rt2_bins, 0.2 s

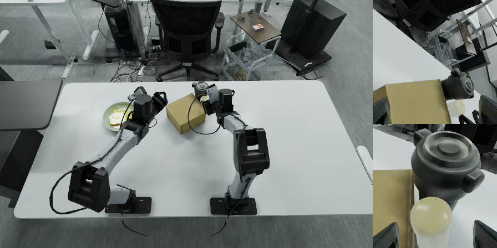R 487 -129 154, 79 37 -49, 47 -88 10, 62. L 411 105 254, 91 -21 -37, 14 -66 74, 75. Camera -176 -33 984, 53 1 -85, 1 -100 -1

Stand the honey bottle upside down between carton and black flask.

0 110 120 142 128 129 128 91 128 128 128 128 128 128 61
